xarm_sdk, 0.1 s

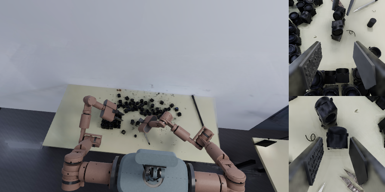R 441 108 51, 29 50 -82, 86 -50 0, 35. L 463 253 101, -4 -70 -71, -100 5 0, 44. Camera -89 40 1396, 51 3 -86, 9 -100 1
right.set_servo_cartesian([441.3, 108.0, 51.2, 179.8, -35.2, 59.9])
right.set_gripper_position(368)
left.set_servo_cartesian([463.2, 253.0, 101.0, 179.6, -44.6, -92.6])
left.set_gripper_position(452)

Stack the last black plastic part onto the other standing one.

right.set_servo_cartesian([441.2, 108.8, 51.0, 179.8, -35.3, 59.9])
right.set_gripper_position(460)
left.set_servo_cartesian([462.2, 250.3, 100.6, 179.7, -44.8, -92.7])
left.set_gripper_position(459)
